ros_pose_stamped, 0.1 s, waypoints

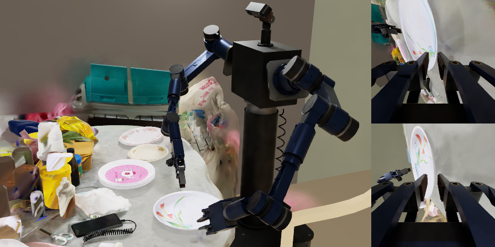R 433 260 56, 16 84 -52, -11 -50 -86, 19. L 474 568 64, 15 -76 -64, 4 65 -76, 17. Camera 935 1678 851, -32 -88 -34, -94 34 0
right_pose: {position: {x: 0.4327, y: 0.2601, z: 0.0561}, orientation: {x: -0.866, y: 0.085, z: -0.043, w: 0.490}}
right_gripper: {position: 0.0192}
left_pose: {position: {x: 0.4738, y: 0.5680, z: 0.0643}, orientation: {x: -0.016, y: 0.904, z: -0.420, w: 0.078}}
left_gripper: {position: 0.0168}

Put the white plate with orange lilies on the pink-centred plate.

right_pose: {position: {x: 0.4330, y: 0.2615, z: 0.0557}, orientation: {x: -0.866, y: 0.085, z: -0.040, w: 0.491}}
right_gripper: {position: 0.0209}
left_pose: {position: {x: 0.4737, y: 0.5675, z: 0.0633}, orientation: {x: -0.015, y: 0.904, z: -0.420, w: 0.078}}
left_gripper: {position: 0.0184}
